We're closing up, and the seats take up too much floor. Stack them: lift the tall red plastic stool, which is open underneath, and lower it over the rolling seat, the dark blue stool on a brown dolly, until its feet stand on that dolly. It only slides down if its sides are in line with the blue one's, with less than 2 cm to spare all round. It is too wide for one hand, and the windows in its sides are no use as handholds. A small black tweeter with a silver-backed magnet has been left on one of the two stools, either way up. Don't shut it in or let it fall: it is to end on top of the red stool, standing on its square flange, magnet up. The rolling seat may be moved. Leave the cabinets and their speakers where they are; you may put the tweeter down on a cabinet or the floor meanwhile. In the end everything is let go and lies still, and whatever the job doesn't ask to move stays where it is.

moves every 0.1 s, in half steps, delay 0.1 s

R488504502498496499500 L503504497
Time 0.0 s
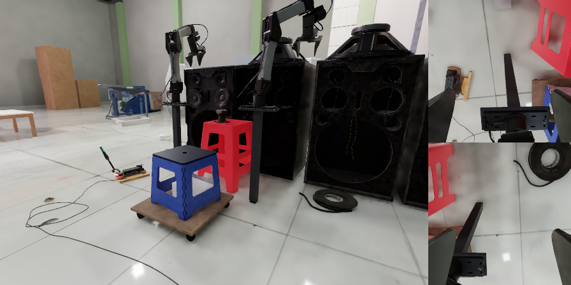C514 R634454588526588540582501443087 L463457706525591534581499441087

R476506505496492500500 L507506494499502502500
R449512509492484499500 L514514488497504503500
R425508514490476494500 L520516482498508504500
R428498511493476491500 L518516484498506504500
R430496508493474486500 L516514483499504502500
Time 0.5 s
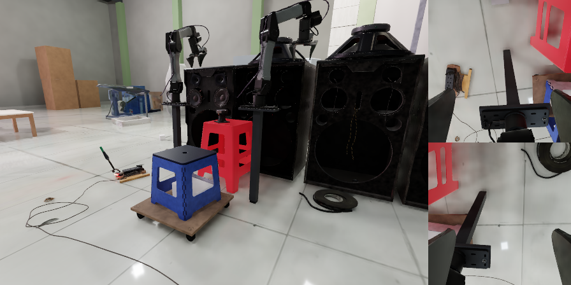C514 R626459590519591537586503449087 L465460704525592530578499438087

R430504506492472488500 L517510481501502503500
R418518509489468491500 L520512478501504503500
R441508506491476490500 L515504480
R444508500492476488500 L512504481504502500500
R440514499491474490500 L511506479504502500500
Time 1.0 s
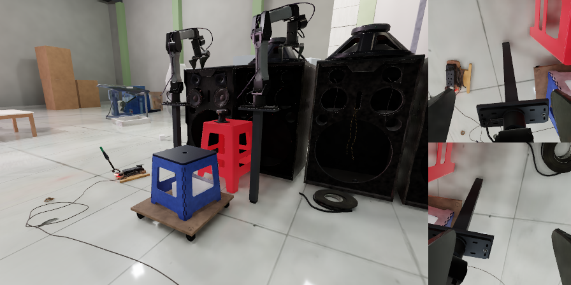C514 R612461593515592535594498465087 L469465701523594525575499434087

R423524498490468492500 L515508474504504502500
R443512496495476491500 L511502479
R446514495495476491500 L512504481504500502500
R441518495493474491500 L511506479504502502500
R424530495490466494500 L515512474502504501500
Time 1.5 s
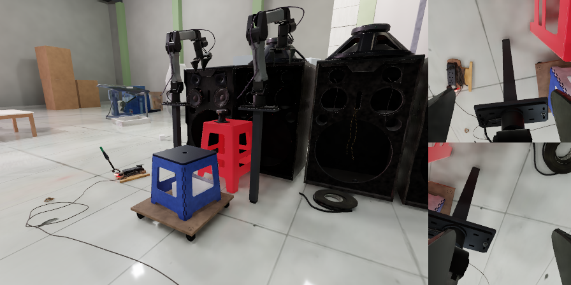C514 R599466593511594532598495481087 L472468698522595523572500431087

R420530490492466494500 L516512472502504501500
R423530487493470495500 L516512472502504501500
R426530486493472495500 L516512472504504502500
R426532486493474495500 L516512472504504502500
R426534485493474495500 L516514472504504502500
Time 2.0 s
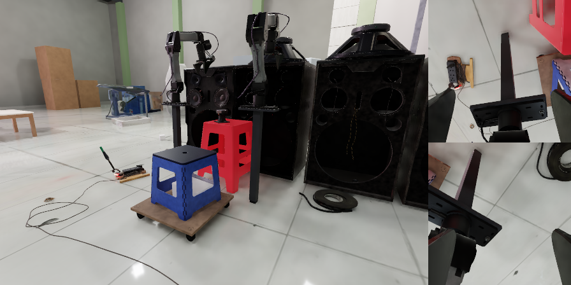C514 R581473592503596527599494509087 L477474692520596519568501426087

R433532485494476498500 L514512476502502501500
R433530483494476498500 L515512474502502501500
R432532482494476498500 L517514475502504501500
R436530482496476498500 L515514474501504503500
R438530478496478498500 L515516474501504503500
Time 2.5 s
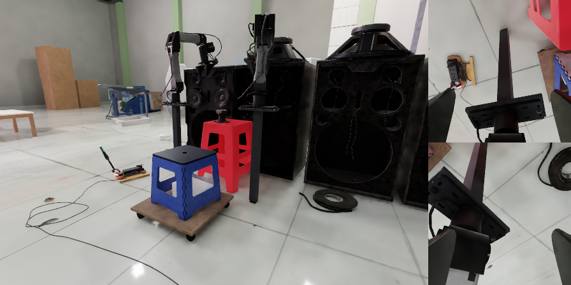C514 R565481590498598521594495534087 L481478687518597516563501423087

R436530478496478498500 L517518475501504503500
R439528479496478498500 L514520476
R438530476496478498500 L517520475500502504500
R436530476496478498500 L517522475500502504500
R438530476496478498500 L516520476500504504500
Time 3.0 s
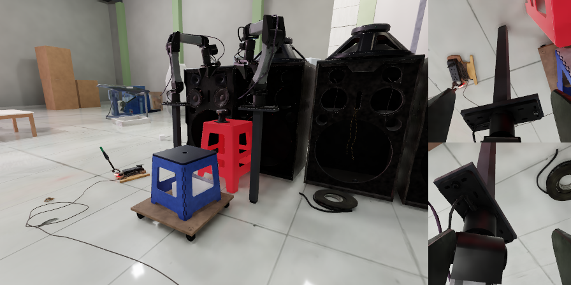C514 R551487586494599515584497555087 L484483682517597515559502419087

R437530474496480498500 L514526476500504506500
R435532473497480497500 L516528478500502506500
R436534471495478496500 L516530478497502507500
R434534470497480497500 L516532476497502507500
R435534469497480497500 L516530476497504507500
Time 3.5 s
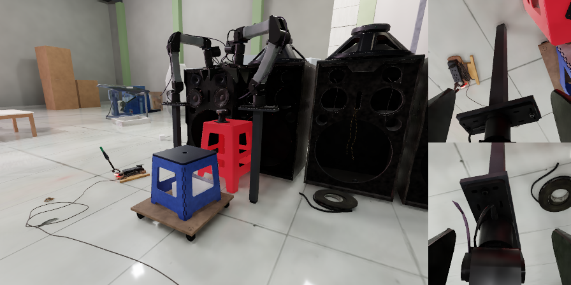C514 R537493580492599509569499572087 L488487677516598513555502416087

R432536465496478498500 L515530474497504507500
R433538463498478499500 L514530476500504506500
R434538460498478499500 L514530476500502506500
R433538457498478499500 L514530476499502508500
R451528471498486499500 L510522482500500506500
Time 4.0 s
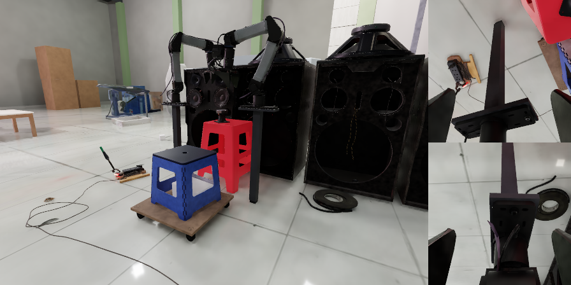C514 R523500572492600505552500585087 L492492672514599510550502413087

R454530470498486499500 L509524484500500506500
R451534462498484499500 L506524481500502506500
R443540450498476499500 L509528478499504508500
R455532462498482499500 L506526481499502508500
R455532462497484501500 L506526481499502508500
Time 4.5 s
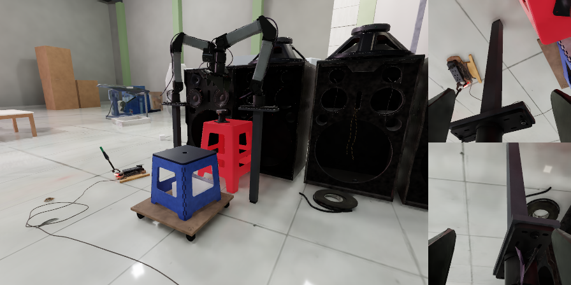C514 R512506564492600503537501593087 L495496668512599509547502412087

R450534458497482501500 L507526479499502508500
R442540446497476501500 L508528475499504508500
R450530458497482501500 L506524481499502508500
R447528461498484506500 L504526480499502508500
R438526457497482507500 L505526478500502506500
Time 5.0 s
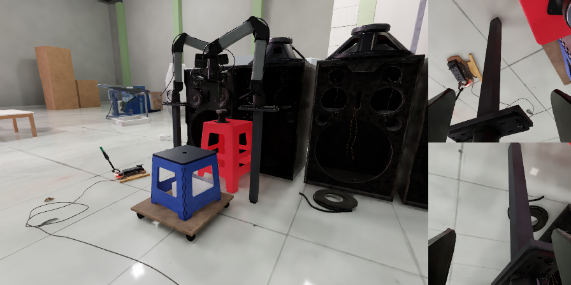C514 R504515557494600501524500597087 L497500665510599507543502410087

R430532445497476507500 L506530474499504508500
R439522455495480507500 L504524480499502508500
R439524455495482507500 L504526480499502508500
R436526452494480508500 L505526478499502508500
R434536440495474507500 L505530472499504508500
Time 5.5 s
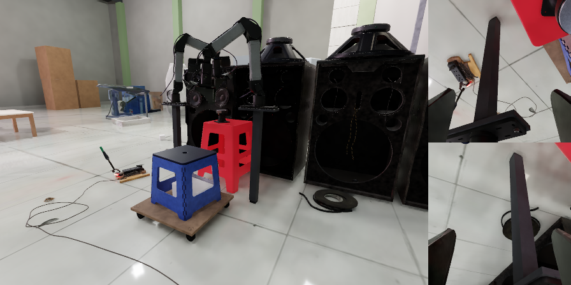C514 R495521550493600500513501599087 L499504661509599506540502408087

R445528449495476507500 L503526477499502508500
R445528451493476506500 L502526479499502508500
R438528450492474508500 L503526477499502508500
R431538441492470508500 L505530472497504507500
R447532450493474506500 L501526477499502508500
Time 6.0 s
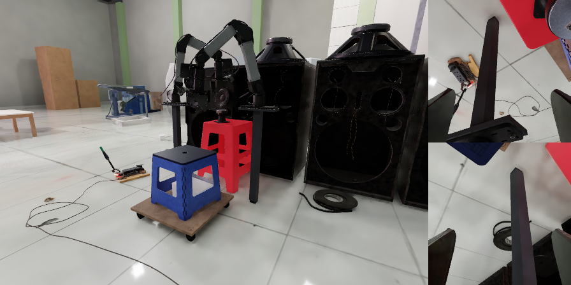C514 R485530540492600498498501600087 L502508657508600505536502407087

R450532449493474506500 L501526477497502507500
R444534446493472506500 L502526475497502507500
R435542438495468507500 L503530471496504509500
R450534449493474506500 L500526474496502509500
R454534450493474506500 L500526474497502507500
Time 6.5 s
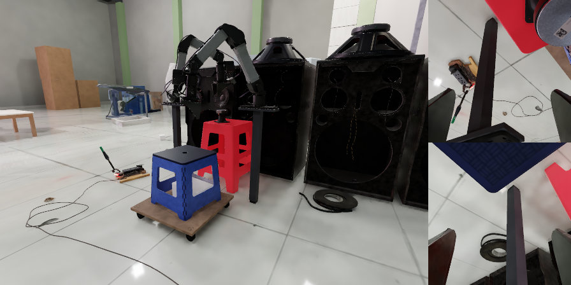C514 R475539531490599496483502599087 L505513653506600504532502405087

R450536449493472506500 L503526473497502507500
R437544439495468507500 L504530469497504507500
R453538446494472504500 L500526474496504509500
R457538447494472504500 L500526474497504507500
R454540448494472504500 L501524472497504507500
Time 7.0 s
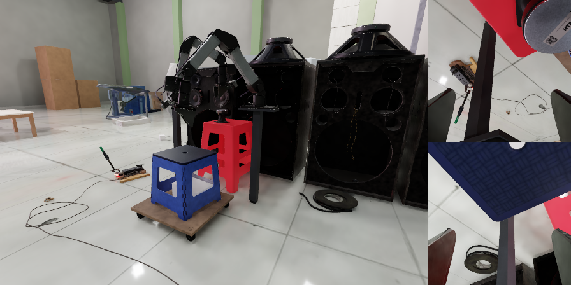C514 R466547523487599493469503595087 L507517650505600504529502404087

R443548439493468506500 L503528467497504507500
R458540446494472504500 L501524472496502509500
R463542443494472504500 L503524473497502507500
R461542443496470505500 L504524474495502507500
R452550434495468507500 L507526468495504507500
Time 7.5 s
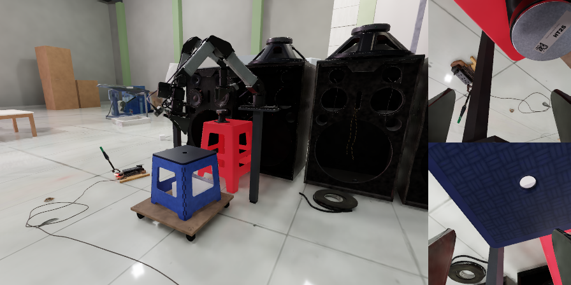C514 R458554516486599491457503590087 L508521646502600504526503403087

R466544447494472504500 L506520470495504507500
R470546446494470504500 L507518468496502505500
R467548443494468504500 L509518467494502504500
R458552435495466507500 L512520466494504504500
R473546441496470505500 L510516470494502504500
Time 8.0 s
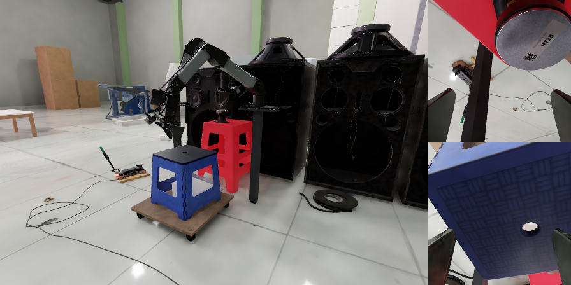C514 R448564505482597487443501582087 L509526642500600503522503402087

R485542448497472501500 L512514472494502504500
R487536458496476500500 L511508474495502502500
R486532462496478500500 L511508474495502502500
R496532468497480497500 L508508475495500502500
R503530473499480497500 L507506477494500504500
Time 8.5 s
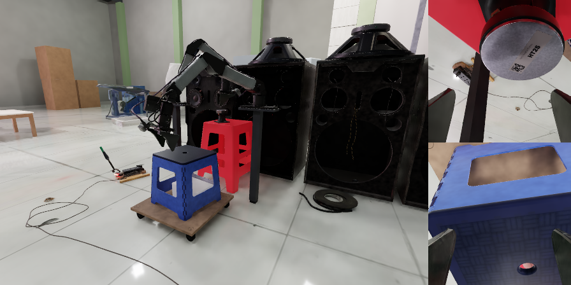C514 R442570497479596483433499574087 L510530639499600503519503402087

R508526475500482496500 L506504481494500504500
R511524479500484494500 L506504481494500504500
R509524478499486493500 L504502480
R510524480499486493500 L504504480
R516526483499486491500 L502504479
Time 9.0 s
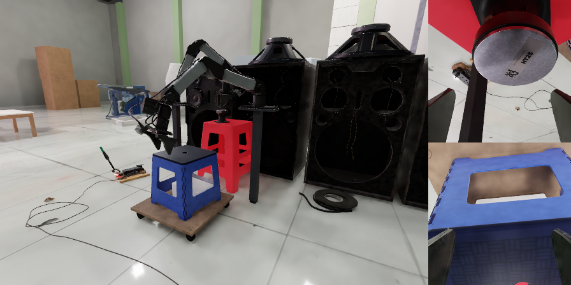C514 R438573493477595481429497570087 L511531638499600502518502402087

R521524487499488491500 L501502481
R522520490500488489500 L501500483
R523516492500490489500 L500500485
R522514494501492492500 L499500487
R524516495502492490500 L499500487
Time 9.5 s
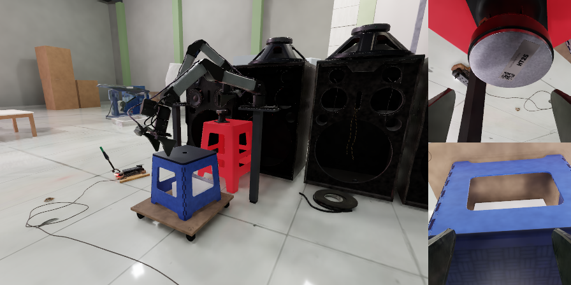C514 R438574492477595480427497568087 L512531637499600502518502402087

R526516496502492490500 L498498488
R523514497501494492500 L497498492
R518510499500496494500 L493498497
R509504499 L489498500
R504504502 L488500502
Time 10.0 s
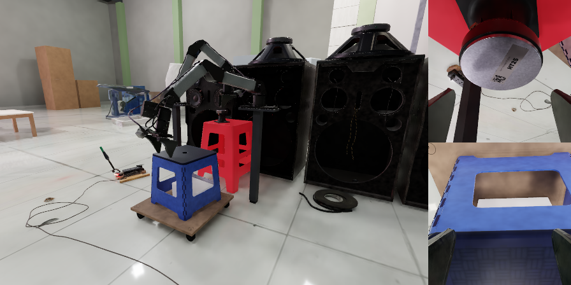C514 R440576491480596479425499566087 L513532635500600500518500402087

R503504503 L490500502
L493500501
L495500502
hold
hold
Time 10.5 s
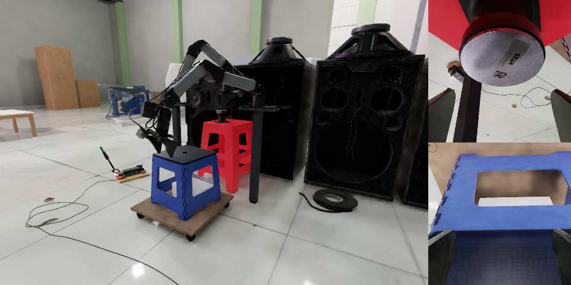C514 R441576491481596479425500566087 L512531635498600500518500402087

hold
R499510502 L498506499
R499518502 L496514498
R501540503 L494530498
R499554502 L491548496
R494540500 L493544497
R482532492495500507500 L502546496
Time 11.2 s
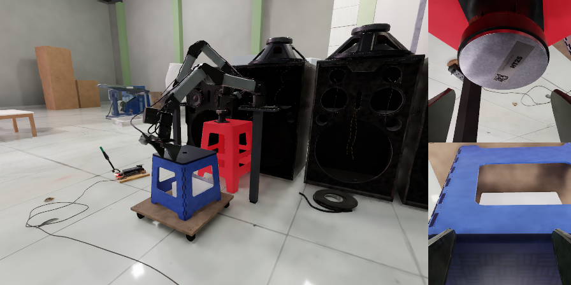C514 R445583493486597482424501566087 L510534635495600500518501402087

R470518488494500510500 L512542498501500492500
R473522491496502509500 L512546498501500492500
R476516490496502509500 L507538499500500494500
R479512493496502509500 L507532499500500494500
R482510497497502507500 L509526499500500494500
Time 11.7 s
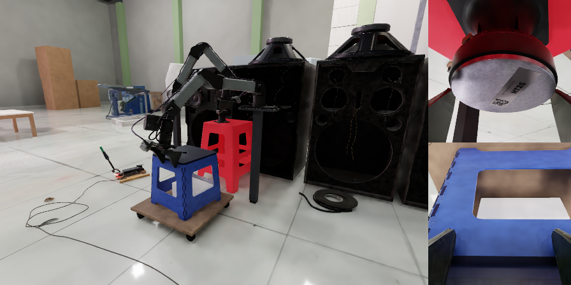C514 R444589493486597481424502565087 L509541635495600500518501402087

R485514500497502507500 L507524499500500494500
R487518501497502507500 L504526500
R488516502498502506500 L504524500
R494516504498502506500 L504520500
R497518507 L504516500
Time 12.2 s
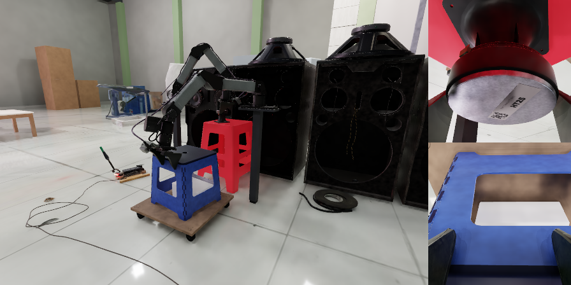C514 R444591492484597480424501565087 L510543635495600500518501402087

R497514507 L503512499
R499508508 L502512501
R499506508 L502512501
R501506509 L502510501
R500504511 L504506500
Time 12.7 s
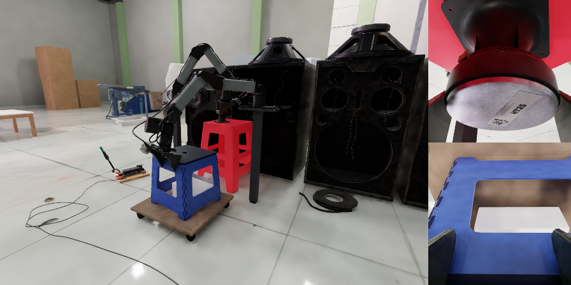C514 R444593492482596478424501565087 L510544635496600500518501402087

R500504511 L503502499
R500504511
R501502509
R500502511
R501500509
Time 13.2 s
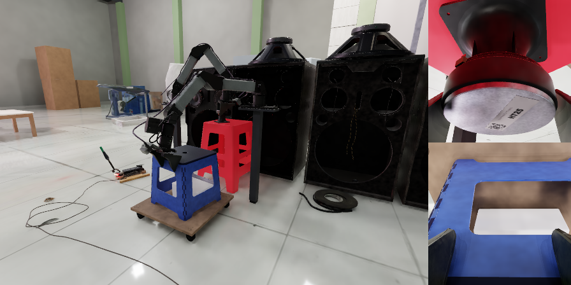C514 R443593492482596478424500565087 L511545634498600500518500402087

R501498509
R501498509
R501498507
R501498507
R501498507
R501498507
R501498507
R501498507
R502498505
R502498505
R502498505
R502498505
R502498505 L499500502500500500465
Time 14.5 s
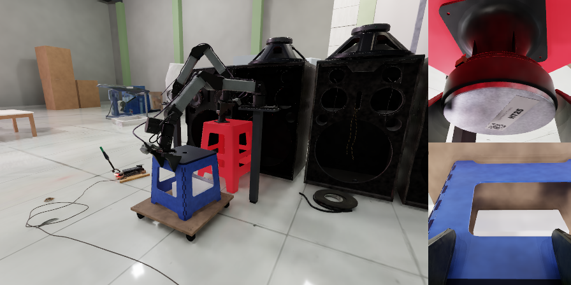C514 R443594492481596478424500565087 L511545634498600500518500402087

R502498505 L499500502500500500465
R502498505 L500500500498500499473
R502498505 L500500500498500499473
R502498505 L500500500500500500473
R503498508 L500492500
R505498509503500497500 L500484500
R512500514504498495500 L499462502
R516502518507498494500 L498442504
R522504524508496492500 L491420522500496500490
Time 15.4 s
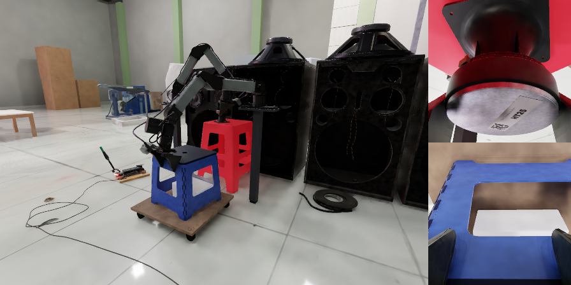C514 R443594492481596478424500565087 L510545635498600501518501402080

R529504529510494491500 L483398541500494500490
R528504527510494491500 L492400536499494497490
R530506528510494491500 L491404553499492493490
R529504525510494491500 L484416565500492494490
R531504524510494491500 L476424572500492494490
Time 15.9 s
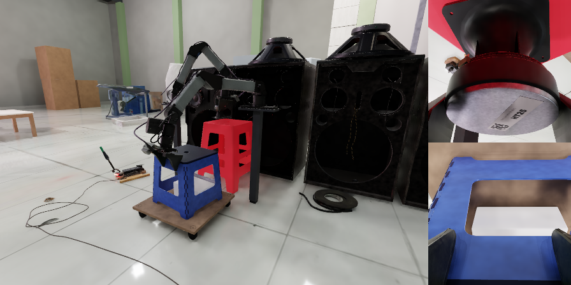C514 R445594495484596479423501564087 L507538641495600501524502403080

R531504524510494491500 L463430580502490496490
R533504525510492491500 L454436578502490496490
R533504525512492492500 L450442579503490499490
R529502519509494493500 L464448554
R527502518509492493500 L461458553503494499490
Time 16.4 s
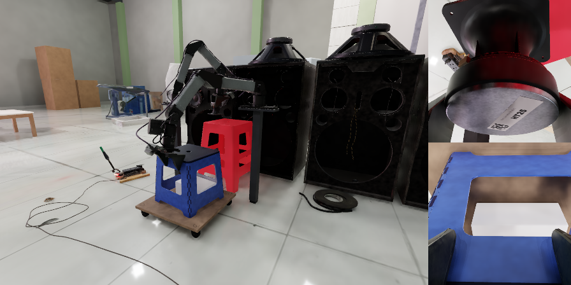C514 R448595499487598482422501563087 L500533655494600499536502407080

R526500520509492493500 L454470554504490500490
R526498520509492493500 L444476561506486500490
R528498522509492493500 L445492564508480501490
R528498522511492494500 L455508557508478501490
R526496522511492494500 L463518552511480500490
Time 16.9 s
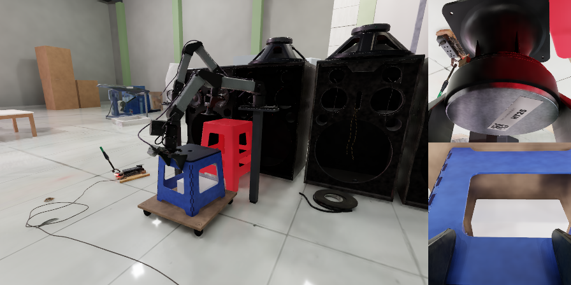C514 R450596501489598484422502562087 L489535663487599497546503411080

R524496521510490496500 L471534544510480502490
R524496521510490496500 L476550538511478505490
R524494521510490496500 L474564532510476508490
R517494516508492497500 L483544525508482506490
R516492513508492497500 L486546524508482506490
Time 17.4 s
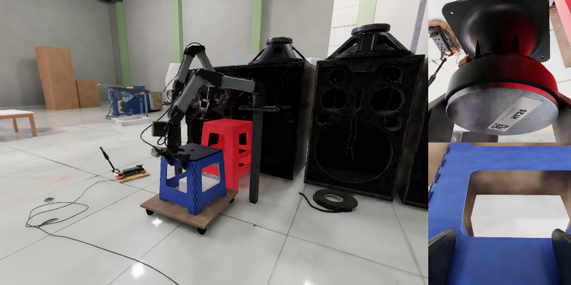C514 R453596504493599487420502560087 L481545668484599496558506419080

R514490512508492497500 L490552524509480504490
R515490515508490497500 L486570522508478506490
R516490513507490499500 L482552518508482506490
R517490516508490497500 L482552516508482506490
R515490515507490499500 L488556519509482504490
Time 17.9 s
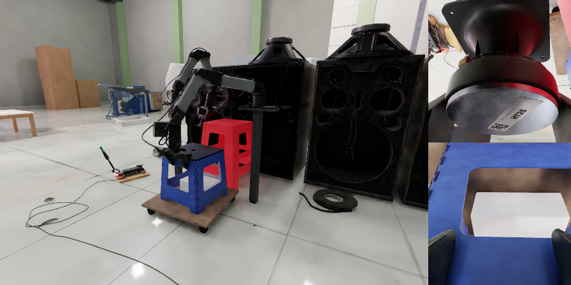C514 R456596506495599488420503559087 L476560669480598495567510426080

R512490514507490499500 L487574521509480504490
R511488511506490500500 L485556520507484505490
R509488510506490500500 L485554520507486503490
R508488512506490500500 L486558522508486501490
R508488512506490500500 L484574522508484501490
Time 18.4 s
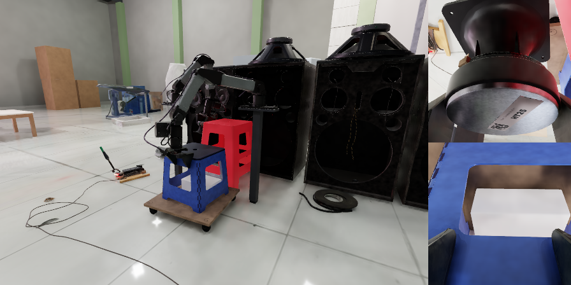C514 R458597509497599490419503558087 L474573669480598494573511433080

R505488509506490502500 L483554519506486502490
R505488509506490502500 L486554522506486500490
R504488510506490502500 L494558530508486497490
R504488510503490503500 L493576532509486495490
R501488509503490503500 L491558527506488496490
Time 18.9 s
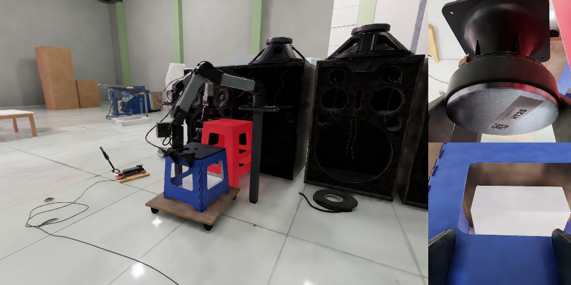C514 R460597511499600492418504557087 L470587670481598494579511440080

R501488509502492505500 L487556525506488496490
R497488507502492505500 L487558527505488493490
R499488508502492505500 L485574531506488492490
R496488505502492505500 L487556525503492493490
R498488506502492505500 L484554528503494493490
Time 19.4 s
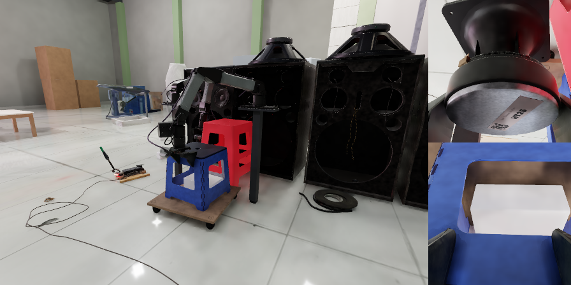C514 R462596513500600492417504556087 L467600673485599494584510447080

R497488507502492505500 L484558532505494489490
R498488510502492505500 L476572536504494486490
R497488507502492505500 L481554529502496490490
R496490509502492505500 L479548530504498491490
R498490510502494505500 L476550536505498489490
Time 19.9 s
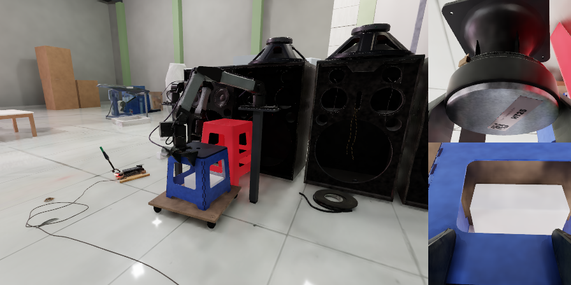C514 R463596515500600493417504555087 L461614678490599495590507456080

R497490512501494507500 L471562544506496485490
R496488509501494507500 L474546537505496489490
R496490509502494505500 L465538537504496491490
R494490508500494504500 L461536542506498492490
R496488509500494506500 L452544552507496488490
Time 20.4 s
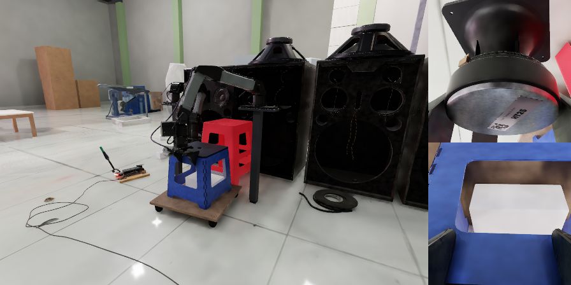C514 R464596517500600493416504555087 L454624682496600497593503463080

R497488512501494507500 L436538556508492492490
R498490514502494505500 L427528550505492493490
R495490511502496505500 L426520547504494495490
R493490506501496507500 L452512536
R493488506501496507500 L450510531501500498490
